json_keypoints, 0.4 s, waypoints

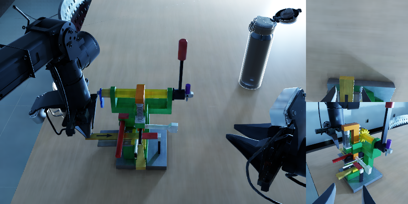R 324 -170 202, 55 82 -15, 83 -56 -5, 27. L 439 127 81, -1 -12 -99, 100 1 -2, 25. Camera -58 -41 600, 75 3 -65, 5 -100 0
{"right": {"points": [258.2, -268.6, 219.9, 304.5, -156.6, 203.4, 343.5, -183.1, 201.1]}, "left": {"points": [441.0, 141.4, 199.9, 461.8, 127.0, 80.5, 416.8, 126.5, 81.2]}}

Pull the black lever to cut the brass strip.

{"right": {"points": [282.4, -184.8, 298.1, 363.0, -103.5, 253.1, 389.1, -149.9, 248.0]}, "left": {"points": [398.1, 156.3, 248.1, 436.6, 139.4, 133.6, 393.5, 143.3, 126.9]}}
